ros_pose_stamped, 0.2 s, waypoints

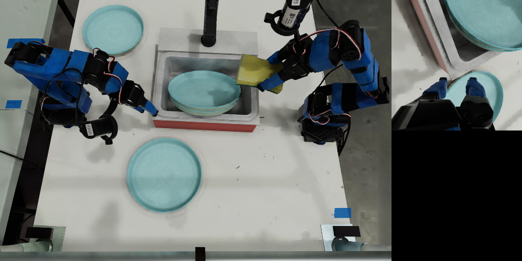R 22 -148 212, 11 63 -77, 98 -18 -1, 43. L -36 109 110, -7 -41 -91, -31 -86 41, 31. Camera -279 -17 669, 34 1 -94, 7 -100 1
right_pose: {position: {x: 0.0217, y: -0.1476, z: 0.2116}, orientation: {x: -0.723, y: -0.603, z: -0.256, w: 0.219}}
right_gripper: {position: 0.0430}
left_pose: {position: {x: -0.0358, y: 0.1092, z: 0.1103}, orientation: {x: 0.964, y: -0.162, z: 0.002, w: 0.212}}
left_gripper: {position: 0.0308}

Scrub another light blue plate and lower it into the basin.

right_pose: {position: {x: 0.0217, y: -0.1474, z: 0.2118}, orientation: {x: -0.723, y: -0.602, z: -0.257, w: 0.220}}
right_gripper: {position: 0.0409}
left_pose: {position: {x: -0.0547, y: 0.1206, z: 0.0888}, orientation: {x: 0.920, y: -0.299, z: 0.020, w: 0.252}}
left_gripper: {position: 0.0346}
